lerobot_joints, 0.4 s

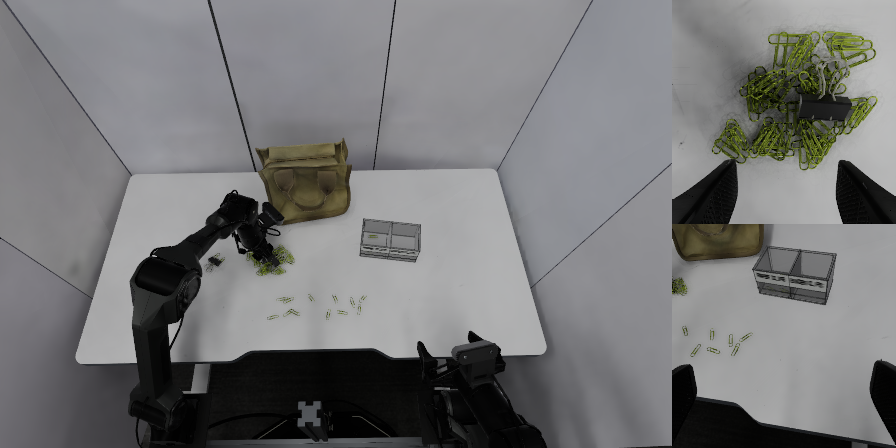R joints 3 -1 -27 10 65 -5, 101 -261 252, 82 22 -52, 20 -97 -10, 99. L joints -20 121 -89 0 61 27, 393 161 69, 0 -1 -100, -73 -68 1, 54. Camera -92 -46 1030, 51 0 -86, -1 -100 0
{"right_j1.pos": 3.0, "right_j2.pos": -0.5, "right_j3.pos": -27.3, "right_j4.pos": 10.4, "right_j5.pos": 64.9, "right_j6.pos": -4.8, "right_grip.pos": 100, "left_j1.pos": -20.3, "left_j2.pos": 120.7, "left_j3.pos": -89.1, "left_j4.pos": 0.2, "left_j5.pos": 61.1, "left_j6.pos": 27.4, "left_grip.pos": 54}

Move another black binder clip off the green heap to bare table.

{"right_j1.pos": 3.0, "right_j2.pos": -0.5, "right_j3.pos": -27.3, "right_j4.pos": 10.4, "right_j5.pos": 64.9, "right_j6.pos": -4.8, "right_grip.pos": 100, "left_j1.pos": -25.4, "left_j2.pos": 123.9, "left_j3.pos": -95.6, "left_j4.pos": 1.2, "left_j5.pos": 65.4, "left_j6.pos": 26.1, "left_grip.pos": 56}
